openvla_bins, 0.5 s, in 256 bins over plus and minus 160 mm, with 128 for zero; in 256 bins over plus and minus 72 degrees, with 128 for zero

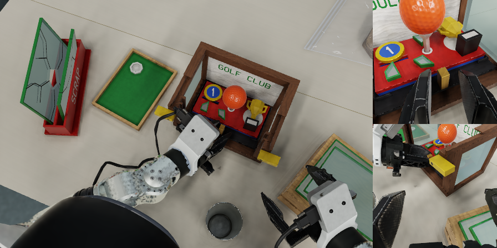R 161 95 574, -45 -58 67, 87 -47 18, 83. L 64 12 681, 69 -47 54, 68 68 -27, 27. Camera 681, 0 -36 -93

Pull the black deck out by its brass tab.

128 128 128 128 128 128 255 127 127 128 128 128 128 14
